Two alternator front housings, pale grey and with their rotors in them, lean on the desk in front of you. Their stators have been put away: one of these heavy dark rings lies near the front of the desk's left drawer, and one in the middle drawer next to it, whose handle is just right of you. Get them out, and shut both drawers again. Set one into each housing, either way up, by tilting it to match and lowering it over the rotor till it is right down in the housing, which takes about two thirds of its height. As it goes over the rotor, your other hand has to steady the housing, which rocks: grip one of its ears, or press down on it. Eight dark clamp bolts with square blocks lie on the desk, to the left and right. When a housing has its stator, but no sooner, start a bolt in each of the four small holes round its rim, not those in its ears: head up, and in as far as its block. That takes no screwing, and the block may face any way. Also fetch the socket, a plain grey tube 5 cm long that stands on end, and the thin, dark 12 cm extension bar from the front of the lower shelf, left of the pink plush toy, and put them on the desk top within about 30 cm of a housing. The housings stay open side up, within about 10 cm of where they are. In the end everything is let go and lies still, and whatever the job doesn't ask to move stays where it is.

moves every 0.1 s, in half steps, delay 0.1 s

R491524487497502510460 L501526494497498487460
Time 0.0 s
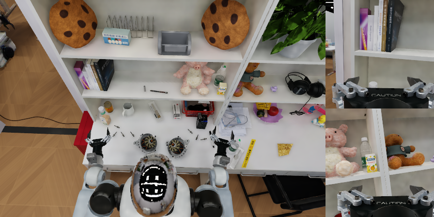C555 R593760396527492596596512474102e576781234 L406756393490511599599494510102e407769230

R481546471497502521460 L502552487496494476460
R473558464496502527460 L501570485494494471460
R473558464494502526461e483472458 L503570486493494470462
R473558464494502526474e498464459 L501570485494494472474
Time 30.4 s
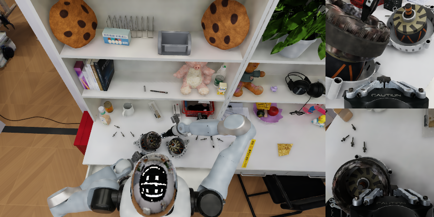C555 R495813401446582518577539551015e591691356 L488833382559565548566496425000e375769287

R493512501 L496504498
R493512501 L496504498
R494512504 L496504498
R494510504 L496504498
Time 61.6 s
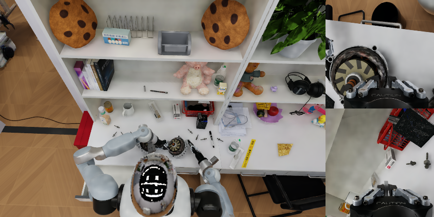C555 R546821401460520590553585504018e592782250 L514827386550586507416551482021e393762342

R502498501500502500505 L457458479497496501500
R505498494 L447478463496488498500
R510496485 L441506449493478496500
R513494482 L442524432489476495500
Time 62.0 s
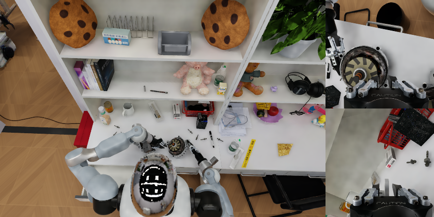C555 R546821399460520590553585504030e592782249 L507817383553584511419554475022e385758336

R516494481 L445522431489476495500
R515492483 L443522430489476495500
R517494484499500497500 L445522431487476494500
R517490488496500494500 L443524430487476494500
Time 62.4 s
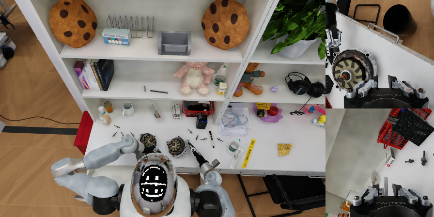C555 R548820395461520590553585504030e593779246 L498818372557581517430558458022e373754320

R517488493493502492500 L443522430489476495500e452458416
R514484498491502491500 L442522427487476494500e456448421
R513486502491500491500 L446520429487476494500
R511486505493500492500 L443524430487474496500
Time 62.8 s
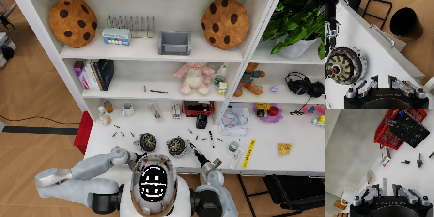C555 R550818394462528588557582499030e596776244 L489819362559577523444560443022e363744305

R512486508493502492500 L445524426487476494500
R509486509493502492500 L444528423487476496500
R510484512493502492500 L444530423485476495500
R510484512491500491500 L447530423485476495500
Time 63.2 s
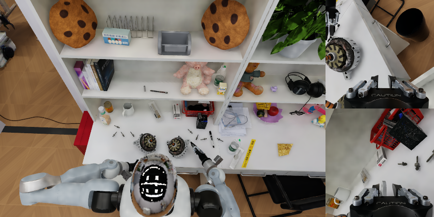C555 R552817395465536586562578493030e598774245 L480819352560574531461561431022e358728295

R510484512491500491500 L441534424487476496500
R510484512494502490500 L445532422485478495500
R508486511493502492500 L442536423485476495500
R508486511493500492500 L446536424485476495500
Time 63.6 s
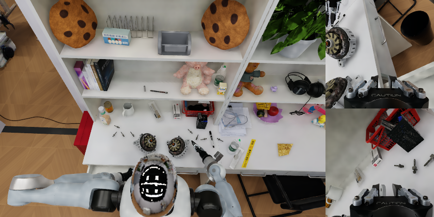C555 R553816396468545584567573487030e601774248 L471821343559571538479559422022e356715292

R510484512493500492500 L443540421485476495500
R510488512493502492500 L441540424485476495500
R510488512494502490500 L440544422485478495500
R507490508491500491500e532484529 L441542424487478496500
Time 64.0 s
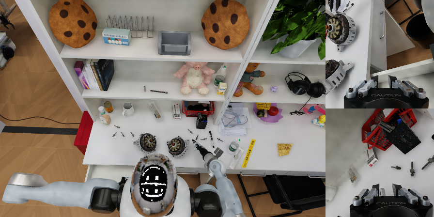C555 R555814398471552581571568482030e603774252 L462825333557569545499556417022e357710293

R505490509491500491500e539478535 L442544423485478495500
R508492511492500489500 L447542423485478495500
R505496509493500492500 L447542423485478495500
R505496509493500492500 L448540421486478493500
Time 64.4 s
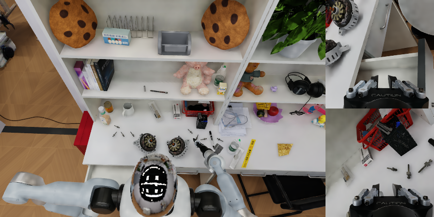C555 R556814400475559577575562477030e608772258 L452830323553568551517551416022e356711293

R505496507490500493500e529482536 L445540422486478493500
R506496510490500493500e534476539 L448540421485478495500
R509498509492500489500 L449538422487478496500
R507500508491502491500 L450536420486478493500
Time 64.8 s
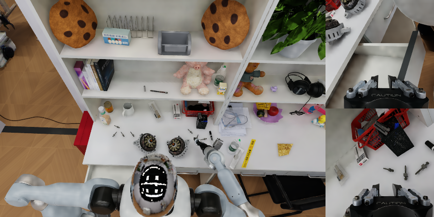C555 R558814401479566573578556472030e613770265 L442835314547567557536544418022e356716292

R505500507493502492500 L448538419486480493500
R506498510493500492500e524482538 L454548431487482494500
R505502507490500493500e526478542 L460556440489484495500
R513504511492500489500 L475566465492492498500
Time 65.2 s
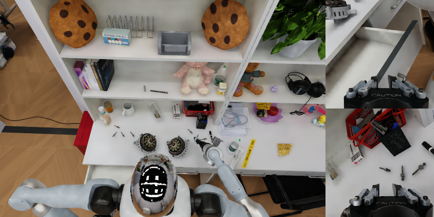C555 R559814402483571568581549468030e615769272 L433842305542567561553537423022e357724289

R509508509491500491500 L486572482493500501500
R509508509490502493500 L496550507e503518481
R508506511491502491500e513488542 L497528516e500500487
R506506510491502491500e516482544 L494512522
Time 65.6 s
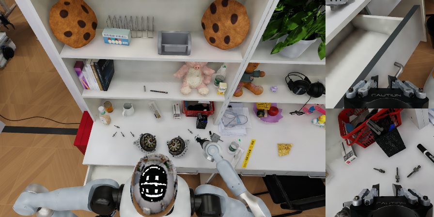C555 R560815404488577563584542465030e616769279 L432852306541568561555534424022e358731286

R512506508491502491500 L496504531
R509508509490500493500 L499502544
R509508509491500491500 L499502557
R509508509491502491500e505492540 L498500564
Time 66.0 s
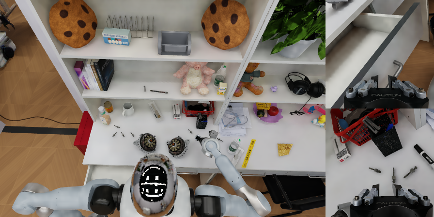C555 R562817405493581558586534462030e617767286 L432854315541569560555534424022e357729287

R505510507490502493500e507486541 L498498564
R513510511491502491500 L499500562
R511512510491502491500 L499500562
R506516510490502493500e501490538 L499500562
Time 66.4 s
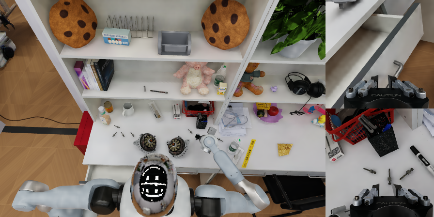C555 R563819407499585552588526459030e617766294 L432853330541569560555534424022e357727289

R506518510490500493500e506482538 L499502562
R513520509493500492500 L500502563
R508522506495502496500 L500502563
R505522504 L499502557
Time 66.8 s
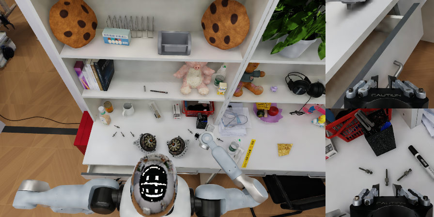C555 R564823408503588547588520458030e617765300 L433853344541569560555534424022e357727290

R503518504e511480514 L499502548
R503514504e515474514 L497506534
R508512502 L497508525
R505512503 L496508518
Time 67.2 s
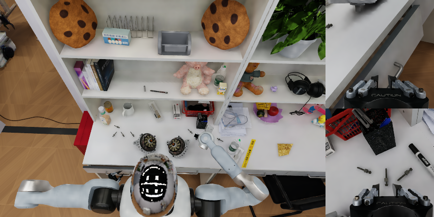C555 R564826409503588547588519458030e618763301 L433852355541568560555534424022e357728291

R505510503 L497508512
R504508502 L496510507
R502506501e507486508 L496510500
R503510499e507484508 L496510498
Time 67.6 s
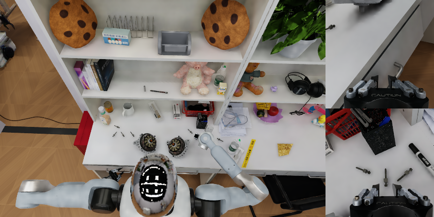C555 R564828409503588547588519457030e618763302 L433852360541568561555535424022e357729291

R506510501 L496510500
R505512503 L495510502
R505510503 L495508506
R502506501 L493506505
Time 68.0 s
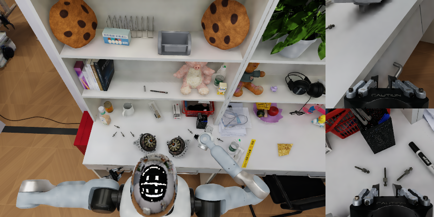C555 R564829410503588547588519457030e619761302 L434853361541569560555534423021e358729291

L492504503
L492502503
L492502503
L492502503
L492502503
L492504503
L492502503
R501506503 L492502503
R502510505 L492502503
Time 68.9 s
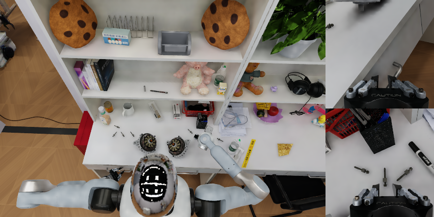C555 R565830410504588547588519457030e619762302 L434853361541569559554533423021e358729291

R502512505 L492502503
R501510507 L492502503
R501512507 L492502503
R499510506 L492502503
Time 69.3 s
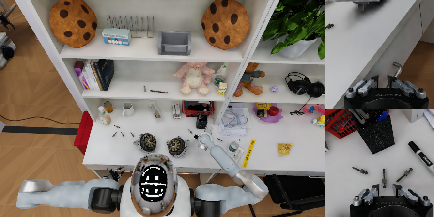C555 R565833411504588547588519457030e618762303 L434853361541569559554533423021e358729291

R501510507 L492502503
R501510507e502494510 L492502503
R501510507e504492511 L492502503
R504508506 L492502503
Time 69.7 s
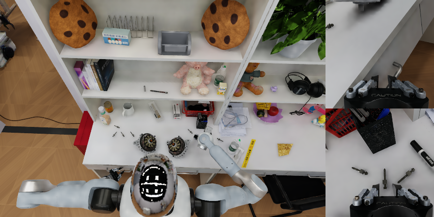C555 R565835412503588547588519457030e618763304 L434853361541569559554533423021e358729291

R504510506 L492502503
R503508508501498498500 L492502503
R501510507 L492502503
R499510506 L492502503
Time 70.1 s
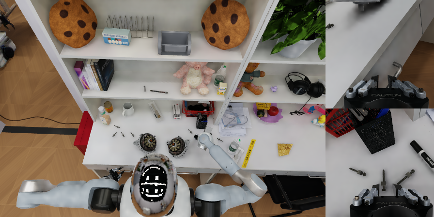C555 R566837413504588547589518458030e617763305 L434853361541569559554533423021e358729291

R500510504 L492502503
R498510504 L492502503
R498510504 L492502503
R499510502 L492502503
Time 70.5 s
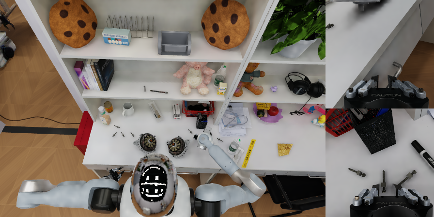C555 R566839414504588547589518458030e617763305 L434853361541569559554533423021e358729291

R500512500 L492502503
R500500500 L492502503
R500500500500500500500 L492502503
L492502503
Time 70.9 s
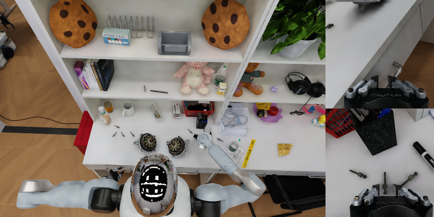C555 R565839415504588548589519458030e616764306 L434853361541569559554533423021e358729291

L492502503
L492502503
R499502497500500500470 L492502503
R501502498500500500470 L492502503
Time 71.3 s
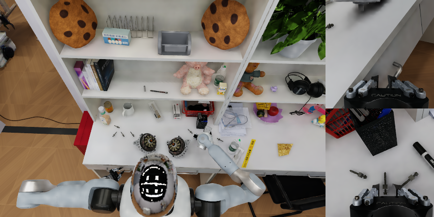C555 R565839415504588548589519458024e616764306 L434853361541569559554533423021e358729291

R500500500500500500481 L492502503
R499498502500500500490 L492502503
R499498502500500500490 L492502503
R499498502500500500490 L492502503
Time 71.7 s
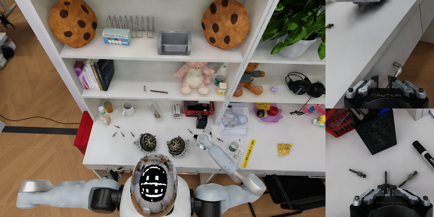C555 R565839415504588548589519458010e617764306 L434853361541569559554533423021e358729291

L492502503
L492502503
L492502503
L492502503
L492502503
L492502503
L492502503
L492502503
R500470500 L492490485
R500440500 L491476469
R499446506 L493484468
R487446496502508510490 L499472462
R473436478498516517490 L497446456495502502500
